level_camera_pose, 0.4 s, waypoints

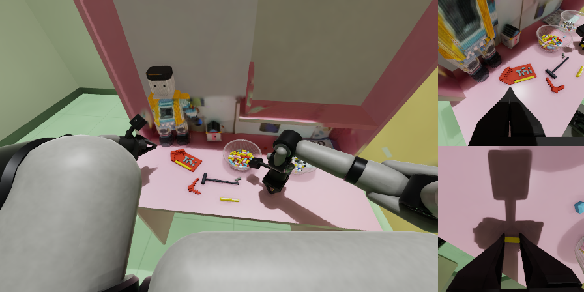R 204 581 337, 2 100 -4, 65 1 76, 26. L -251 458 450, 58 61 53, 67 1 -74, 0. Base. Camera 594, 0 71 70, 100 1 0
R551645334502600496565501576026 L437615362558561553567501426000 B500500500

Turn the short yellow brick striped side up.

R551645335503600498564500576000
